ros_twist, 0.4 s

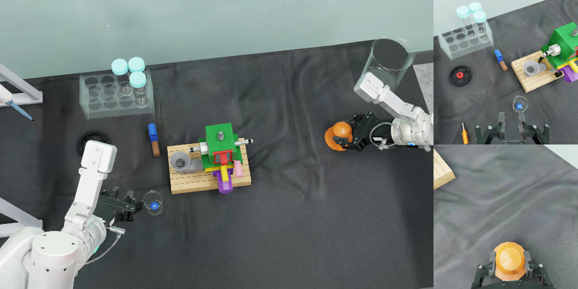R 597 -267 40, 42 56 -71, 81 -59 0, 40. L 447 203 173, 66 -27 -71, -38 -92 -1, 19. Camera 86 69 1083, 44 -5 -90, -11 -99 0

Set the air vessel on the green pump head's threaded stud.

right_twist: {linear: {x: 0.003, y: 0.000, z: 0.048}, angular: {x: 0.00, y: 0.00, z: 0.00}}
right_gripper: {position: 0.000}
left_twist: {linear: {x: 0.000, y: 0.000, z: 0.000}, angular: {x: 0.00, y: 0.00, z: 0.00}}
left_gripper: {position: 0.019}
